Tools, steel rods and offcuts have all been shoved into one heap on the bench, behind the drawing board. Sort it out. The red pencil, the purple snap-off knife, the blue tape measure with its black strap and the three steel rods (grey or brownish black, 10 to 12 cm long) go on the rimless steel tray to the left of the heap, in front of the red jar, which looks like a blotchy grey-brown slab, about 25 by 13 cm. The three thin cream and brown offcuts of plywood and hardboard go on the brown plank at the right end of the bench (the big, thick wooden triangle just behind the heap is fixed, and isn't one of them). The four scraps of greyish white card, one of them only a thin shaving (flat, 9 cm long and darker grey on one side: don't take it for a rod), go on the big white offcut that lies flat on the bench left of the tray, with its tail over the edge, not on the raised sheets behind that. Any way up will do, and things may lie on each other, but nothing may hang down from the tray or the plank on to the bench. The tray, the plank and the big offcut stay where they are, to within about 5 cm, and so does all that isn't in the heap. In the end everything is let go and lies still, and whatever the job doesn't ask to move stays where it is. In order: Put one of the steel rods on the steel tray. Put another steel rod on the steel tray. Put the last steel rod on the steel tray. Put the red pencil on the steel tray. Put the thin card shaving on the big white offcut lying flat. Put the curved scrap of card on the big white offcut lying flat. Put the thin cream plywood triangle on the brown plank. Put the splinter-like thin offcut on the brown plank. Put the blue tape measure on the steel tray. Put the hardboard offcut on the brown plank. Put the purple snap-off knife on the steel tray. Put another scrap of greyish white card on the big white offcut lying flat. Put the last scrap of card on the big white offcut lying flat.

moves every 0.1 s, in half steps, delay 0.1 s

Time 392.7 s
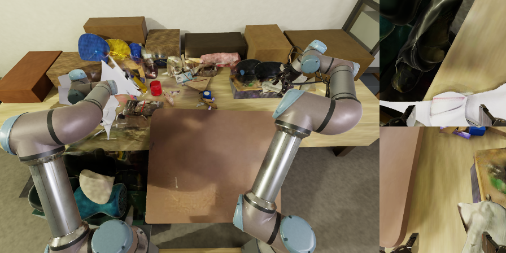C551 R625690476464593506494491599088 L359716447501600494454506588088

R240488466505464537500
R281488464504470533500
R338490472503478525500
R394492479502486516500
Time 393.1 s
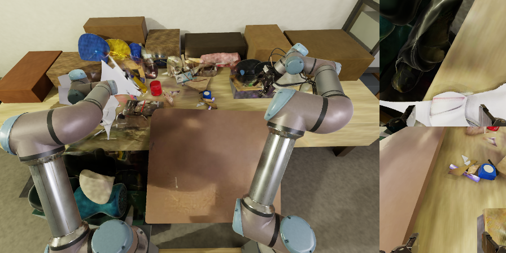C551 R595689473450587502481487597088 L359716447501600494454506588088

R441496488501492508500
R471498494
R484500496
R492500499
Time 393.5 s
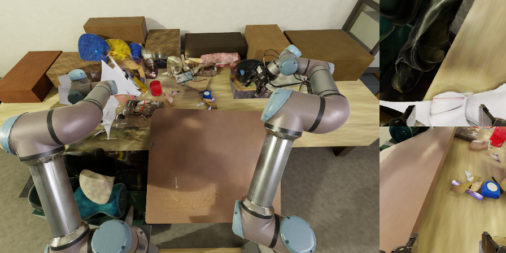C551 R586689471446584500478486596088 L359716447501600494454506588088

R494500499
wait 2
R496502499
R492504501496502497500
R486510500491506495500
R478516501485512492500
R471524502480516487500
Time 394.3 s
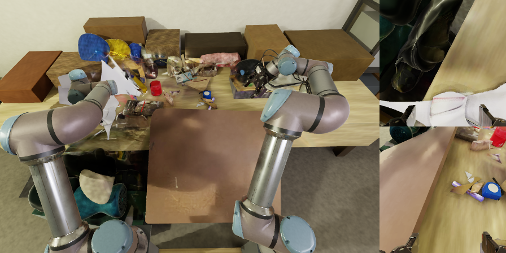C551 R584689471446584499478487597088 L359716447501600494454506588088

R462534501474522484500
R456540500468526480500
R447546501465532475500
R443550500464536471500
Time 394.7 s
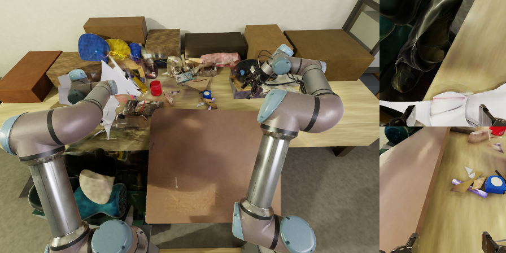C551 R580692471451587495486498599088 L359716447501600494454506588088

R437552501464540467500
R433554501465544463500
R429554502465548459500
R427554502468552455500
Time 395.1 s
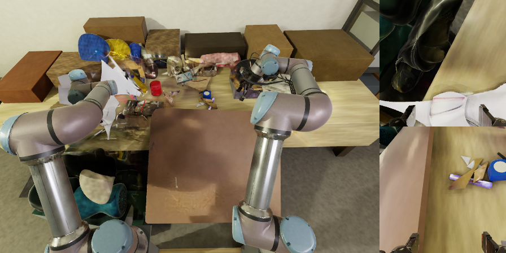C551 R573697471462592488503514599088 L359716447501600494454506588088

R425552502470554453500
R425550504474556452500
R425548504479556451500
R425546504484556451500
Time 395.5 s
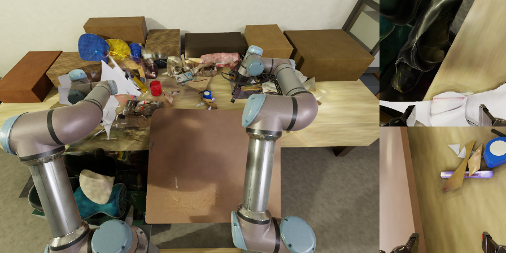C551 R564703471476596483528524593088 L359716447501600494454506588088

R427544504488556452500
R429540504492554453500
R431536505496552455500
R435532505500550458500
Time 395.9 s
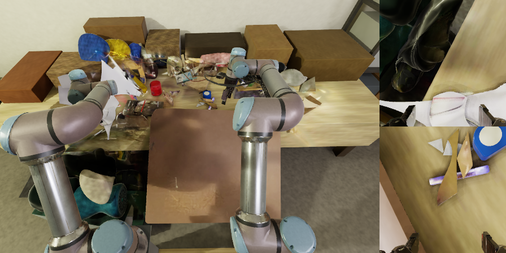C551 R555708472491598481553521583088 L359716447501600494454506588088

R439530506501546462500
R443526504505542464500
R449522505506538469500
R457518504506532475500
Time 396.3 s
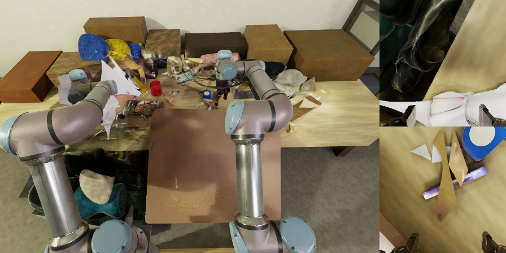C551 R548711472504598482570510570088 L359716447501600494454506588088

R465516503505526478500
R475512503504518484500
R484510502503512490500
R490508501501506494500
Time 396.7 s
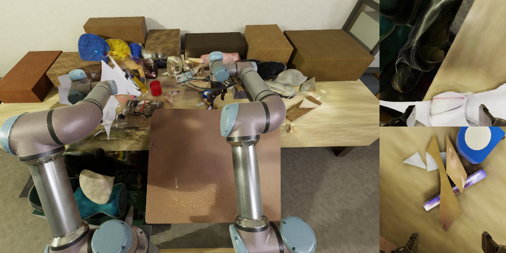C551 R544713472511598483578502562088 L359716447501600494454506588088

R494506501
R498504502
R498504500
R500504500
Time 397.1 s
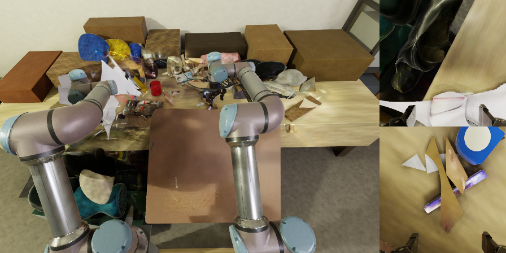C551 R543713472512598483580500561088 L359716447501600494454506588088

R500504500
R500504500
R500504500
R500504500
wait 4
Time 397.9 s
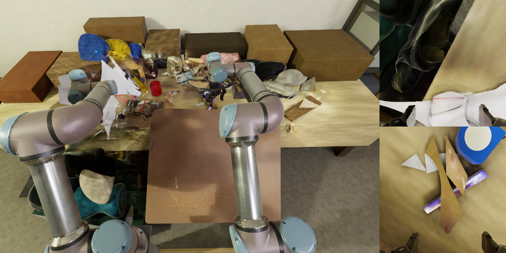C551 R543714472513598483580500560088 L359716447501600494454506588088

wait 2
R497506510508490499463
R493514519517480496463
R490520527523472495463
R487518533529466492490
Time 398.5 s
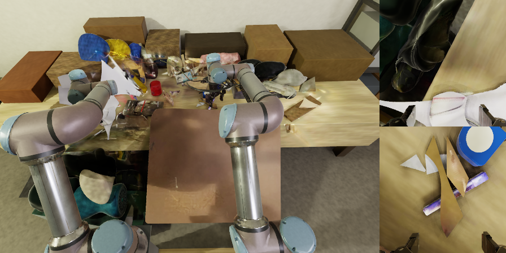C551 R542715473514598486578498563081 L359716447501600494454506588088

R491524525523472493476
R496528518517480496491
R499526510510488497500
R501526504506494499500
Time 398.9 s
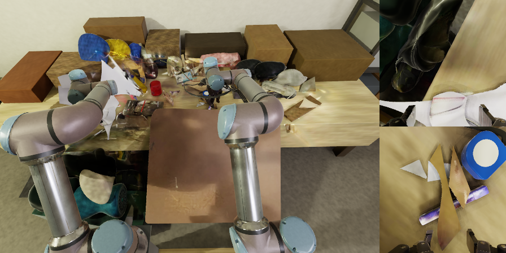C551 R541718477517598497570490571051 L359716447501600494454506588088

R502520502
R502518500
R502514500
R502510500
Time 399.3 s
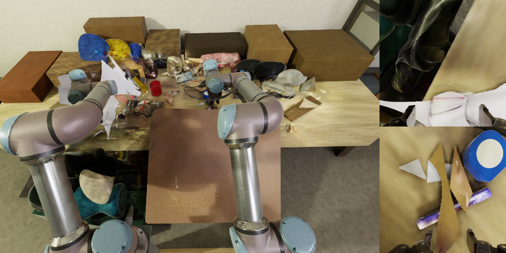C551 R541721477518598499568488572051 L359716447501600494454506588088

R500508500
R500506498
R500504498498500500460
R500504498498500500460
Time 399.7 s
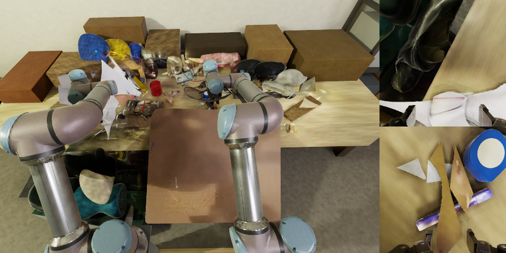C551 R541722477518598500568488572051 L359716447501600494454506588088

R500502500500500500460
hold
R500498500500500500462
R500498500500500500463
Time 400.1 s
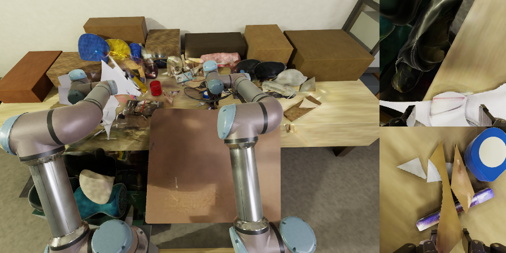C551 R541722477518598499568488572038 L359716447501600494454506588088

R500500500500500500463
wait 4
R500486498
R498474498
R499462496
R497452495
R496450497
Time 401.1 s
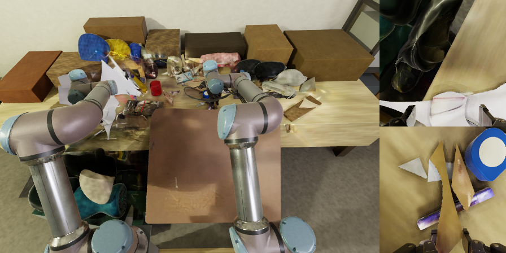C551 R541721477518598499568488572038 L359716447501600494454506588088

R498450498
R498448498
R500446500
R500444500
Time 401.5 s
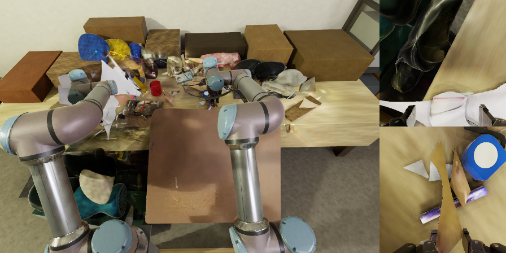C551 R541716476518598499568488572038 L359716447501600494454506588088

R500448500
R500460500
R500470500
R500480500
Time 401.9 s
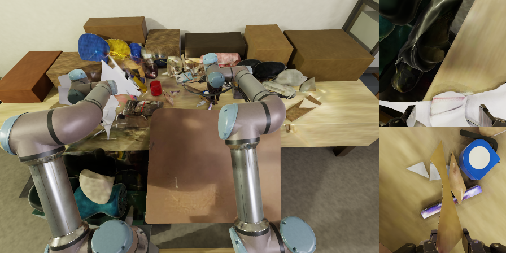C551 R541711476518598499568488572038 L359716447501600494454506588088

R500486500
R500490502
R500490502
R500492502
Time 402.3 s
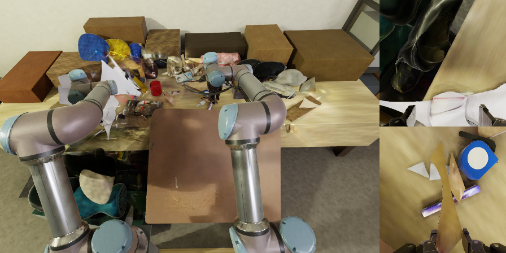C551 R541709476518598499568488572038 L359716447501600494454506588088

R500494500
R500494500
R500496500
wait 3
R506494501
R521488507500496502490
R546480514498490502490
R578470523495484503490
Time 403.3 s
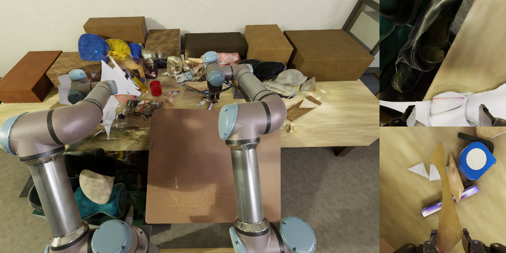C551 R542708476518598499568488572038 L359716447501600494454506588088

R611456529495478505490
R642442536493472507490
R670432538493468509490
R697422535492462511490
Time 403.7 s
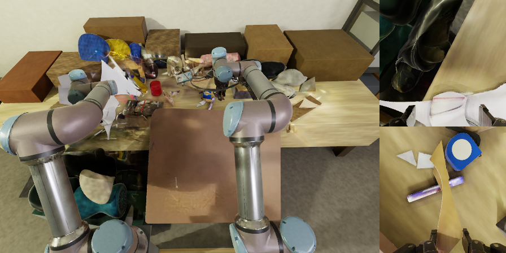C551 R553704480516599499562491578038 L359716447501600494454506588088

R720414530494458513490
R737406522494454513490
R688426516497464510490
R695422507499464510490
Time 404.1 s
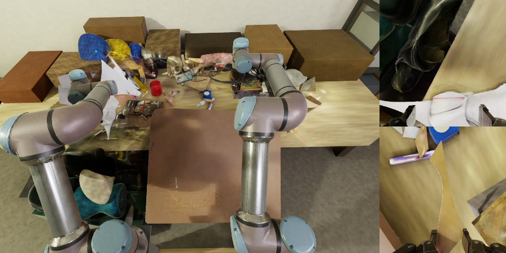C551 R578694484511599498548496587038 L359716447501600494454506588088

R704418498499462510490
R726410489501458510490
R741402479501454510490
R689424479501464508490
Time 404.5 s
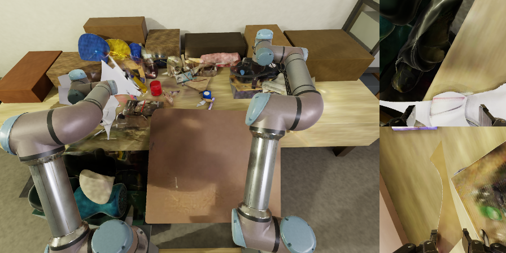C551 R599686484508600498536499593038 L359716447501600494454506588088

R687424473503464508490
R683424464503464508490
R688422457505462509490
R686420451505462507490
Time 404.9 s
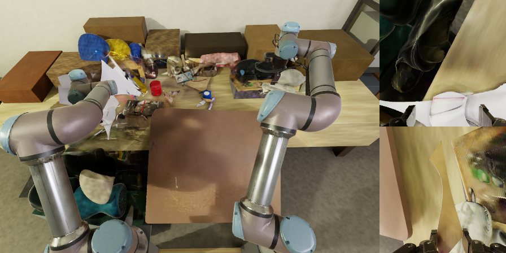C551 R626676481504600500519499598038 L359716447501600494454506588088

R673426449505464507490
R650434452505470505490
R623446458506476503490
R589460468504482503490
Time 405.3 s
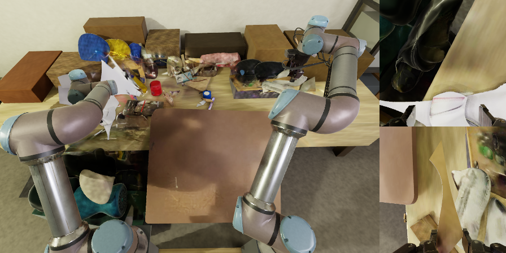C551 R645668476501600502505498600038 L359716447501600494454506588088

R558474478502488500490
R534484487502492500490
R517490492
R508494497
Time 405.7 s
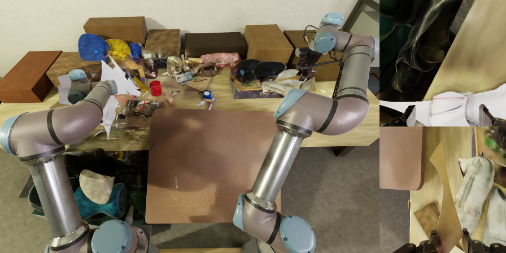C551 R655663472501600504498496600038 L359716447501600494454506588088

R504496499
hold
R518522502
R557578508502492502490
R610658509504482503490
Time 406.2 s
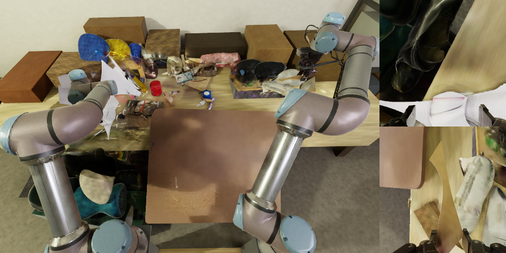C551 R656663472501600504497496600038 L359716447501600494454506588088

R655738503504474503490
R635710498504476503490
R646738484506474503490
R603676482504480501490
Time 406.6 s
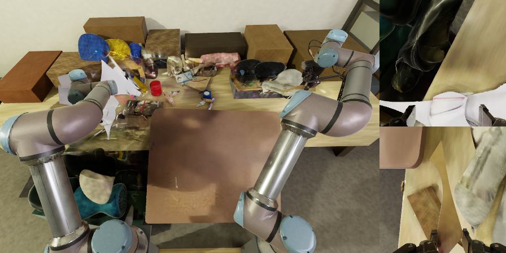C551 R671684473499600506488494599038 L359716447501600494454506588088

R605686472504480501490
R585658471504484501490
R562620476502488500490
R541580483502492500490
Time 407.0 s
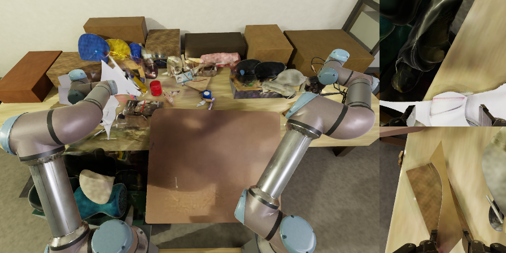C551 R683705470499600508480492598038 L359716447501600494454506588088

R522546489
R511526493
R506516497
R502512498
